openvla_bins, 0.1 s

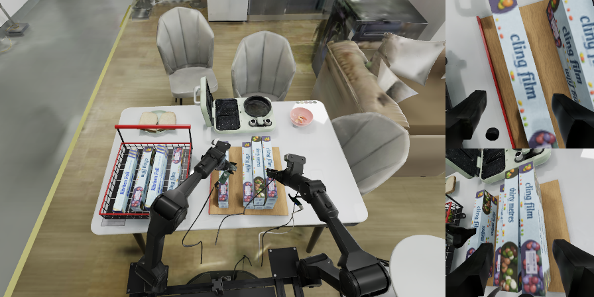R 222 96 925, -26 -15 95, 94 18 28, 68. L -11 80 1062, 9 22 97, 94 30 -15, 75. Camera 1055, -1 -57 -82

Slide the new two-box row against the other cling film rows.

128 128 128 128 128 128 207 121 129 129 127 141 157 254
